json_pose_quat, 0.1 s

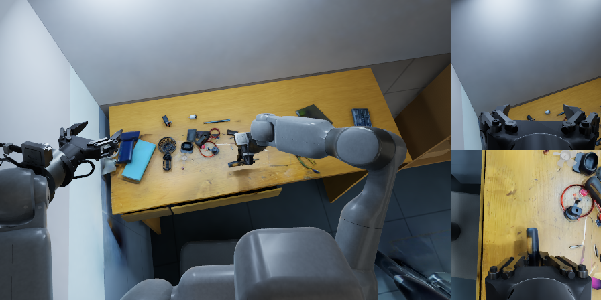R 490 -29 54, 1 22 -97, 99 15 4, 18. L 412 328 534, 79 -22 -58, -27 -96 -1, 89. Camera 40 56 1222, 40 -3 -92, -5 -100 1
{"right": {"position": [0.490, -0.029, 0.054], "rotation": [0.069, -0.645, -0.756, -0.088], "gripper": 0.018}, "left": {"position": [0.412, 0.328, 0.534], "rotation": [0.059, 0.879, -0.126, 0.456], "gripper": 0.089}}

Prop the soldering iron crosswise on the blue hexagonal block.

{"right": {"position": [0.515, -0.060, 0.060], "rotation": [0.036, -0.557, -0.826, -0.076], "gripper": 0.005}}
